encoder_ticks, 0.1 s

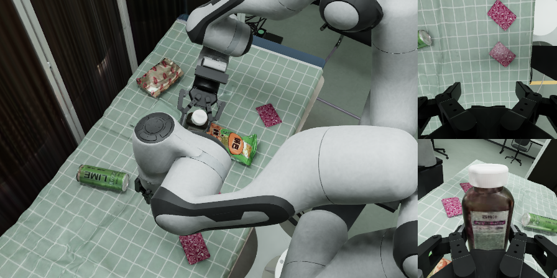R joints 13 17 -12 -131 67 108 150, 456 -44 151, -18 84 -51, 90 35 27, 58. L joints 14 -34 -15 -159 -10 126 50, 349 245 242, 2 0 -100, -100 -4 -2, 85. Camera 40 574 1183, 29 -48 -83, -86 -51 0
2201,2243,1917,561,2813,3279,3759,58,2203,1662,1878,242,1931,3484,2618,85

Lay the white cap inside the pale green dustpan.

2212,2237,1948,490,2969,3297,3788,26,2156,1679,1889,273,1946,3461,2742,85
